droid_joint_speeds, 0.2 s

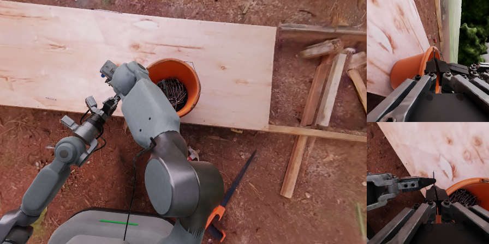R joints 45 83 -114 69 108 -34 -25, 576 1 222, 7 24 -97, 87 -49 -6, 3. L joints 57 -72 -3 -102 -101 1 -31, 577 17 218, 82 -41 -40, 30 -29 91, 4. Camera 418 -228 1166, 7 0 -100, 11 -99 0

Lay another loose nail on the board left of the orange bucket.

[0.01, -0.01, -0.01, 0.00, 0.02, 0.00, 0.03, 0.83, -0.01, 0.00, 0.00, 0.01, -0.01, 0.00, 0.01, 1.00]
